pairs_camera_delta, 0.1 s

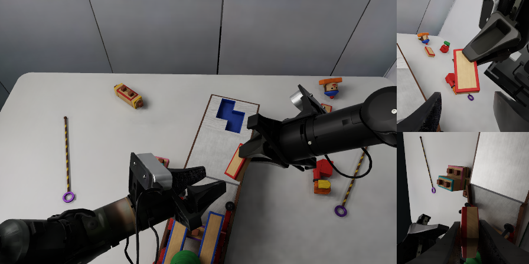R 91 36 512, -67 24 71, 72 44 53, 15. L 17 84 497, 86 -30 41, 49 22 -85, 50. Camera 665, 0 -58 -81

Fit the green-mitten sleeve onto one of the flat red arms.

R: position x=+0 y=+0 z=+0 grip=-15 | L: position x=+0 y=-2 z=+0 rotation rx=+0.6 ry=+0.2 rz=-0.2 grip=-1
